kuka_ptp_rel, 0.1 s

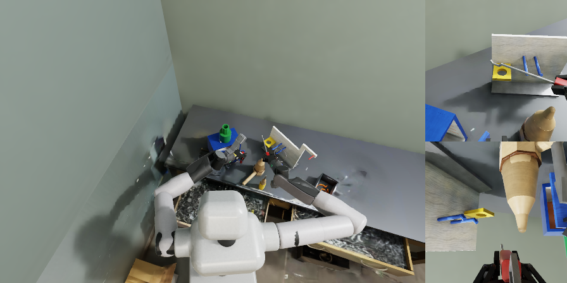R joints 45 83 -58 -126 -77 -21 44, 483 -296 213, 82 1 -58, -1 100 0, 18. L joints -59 13 70 -83 -66 43 12, 527 -166 170, 48 -64 -61, -80 -60 0, 17. Camera -161 42 1340, 56 -2 -83, -6 -100 -2

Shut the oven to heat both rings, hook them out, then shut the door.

R: GRIP(0.0)
L: PTP_REL {A1 0.05, A2 0.94, A3 0.29, A4 -1.21, A5 0.03, A6 -0.06, A7 -0.68}
L: GRIP(0.0)
